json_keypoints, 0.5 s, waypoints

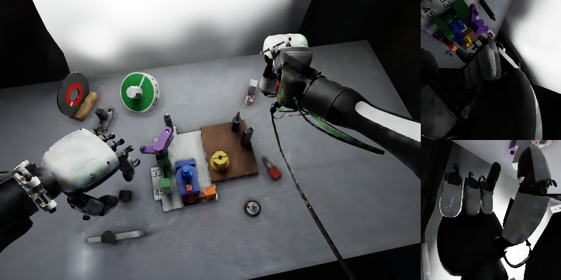R 624 -198 82, 24 44 -87, -90 43 -4, 35, tips 43 104 69, 46 44 74, 27 74 4, 40 74 -9, 51 73 -27. L 385 162 143, -39 -59 -71, 74 -66 14, 33, tips 35 -103 70, 35 -44 71, 12 -75 5, 24 -77 -10, 38 -77 -26. Camera 224 18 640, 42 -7 -90, -16 -99 0
{"right": {"points": [595.1, -251.1, 186.1, 648.9, -210.1, 83.2, 599.1, -186.6, 81.2], "thumb": [43.0, 103.9, 69.2], "index": [45.6, 43.6, 74.4], "middle": [26.8, 74.3, 4.5], "ring": [40.2, 74.3, -9.0], "little": [51.4, 72.9, -27.0]}, "left": {"points": [431.5, 232.0, 228.1, 404.5, 144.3, 146.5, 365.4, 178.8, 139.3], "thumb": [34.9, -102.5, 70.3], "index": [35.1, -43.7, 71.3], "middle": [12.3, -74.6, 4.9], "ring": [24.2, -76.5, -9.6], "little": [38.1, -77.5, -25.9]}}

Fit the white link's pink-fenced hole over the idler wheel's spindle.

{"right": {"points": [608.5, -235.1, 180.8, 663.4, -194.6, 77.6, 610.0, -166.8, 77.7], "thumb": [43.0, 103.1, 69.1], "index": [45.6, 44.1, 74.3]}, "left": {"points": [440.0, 390.4, 274.9, 438.3, 296.1, 194.9, 390.7, 329.7, 179.1], "index": [35.1, -43.5, 71.3]}}
